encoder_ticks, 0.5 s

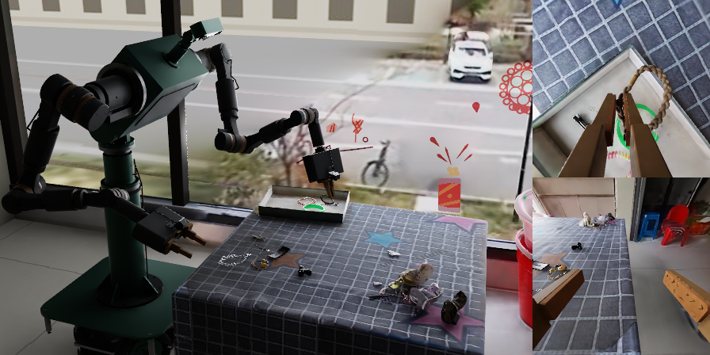R joints 109 -91 76 123 -29 -30 -157, 350 -433 129, 93 -1 -37, -1 -100 1, 72. L joints -158 -119 109 -90 16 98 10, 564 173 84, 33 -20 -92, -51 -86 0, 6. Camera 1005 -1675 832, -32 88 -34, 94 34 0
3283,1013,2918,3443,1718,1709,263,72,255,697,3291,1024,2228,3158,2157,6

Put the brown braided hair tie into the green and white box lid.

3280,1015,2921,3442,1719,1714,263,72,275,777,3227,1011,2167,3123,2221,1
